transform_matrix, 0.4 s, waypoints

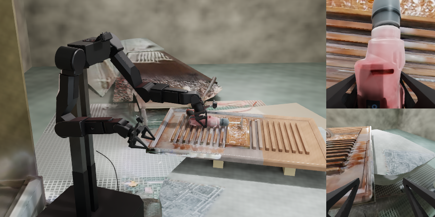R 439 -223 957, 92 1 -40, 0 -100 -1, 99. L 622 168 934, 37 10 -93, 26 -97 0, 74. Camera 1055 -1650 1703, -33 88 -34, 93 35 0
right matrix: 0.398 0.001 0.918 0.439 -0.010 -1.000 0.005 -0.223 0.918 -0.011 -0.398 0.957; gripper: 0.099
left matrix: 0.895 0.257 0.365 0.622 0.237 -0.966 0.099 0.168 0.378 -0.002 -0.926 0.934; gripper: 0.074

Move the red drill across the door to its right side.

right matrix: 0.397 0.001 0.918 0.439 -0.010 -1.000 0.005 -0.223 0.918 -0.011 -0.397 0.957
left matrix: 0.879 0.266 0.396 0.621 0.240 -0.964 0.115 0.169 0.412 -0.006 -0.911 0.969; gripper: 0.034
